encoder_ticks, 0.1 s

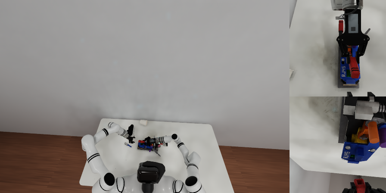R joints 44 106 -111 -46 108 60 81, 373 49 161, 5 86 -50, -100 1 -9, 20. L joints -61 -61 147 78 63 57 245, 372 148 210, 10 -35 -93, -99 4 -12, 35. Camera -51 22 1338, 66 3 -75, 4 -100 0
2548,3255,782,1523,3275,2733,2974,20,1355,1353,3716,2933,2767,2698,4837,35

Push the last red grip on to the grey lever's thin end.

2548,3255,782,1519,3275,2733,2974,0,1355,1353,3716,2933,2767,2698,4837,36
